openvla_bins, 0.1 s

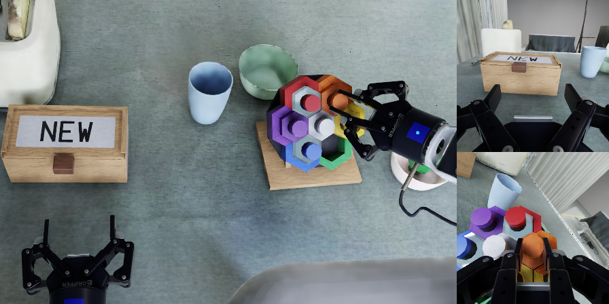R 186 -80 926, -73 -41 55, 46 -89 -5, 27. L -215 97 822, -11 -84 54, 99 -4 13, 88. Camera 845, 13 -54 -83

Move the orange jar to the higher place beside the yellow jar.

128 128 128 128 128 128 115 128 128 128 128 128 128 255
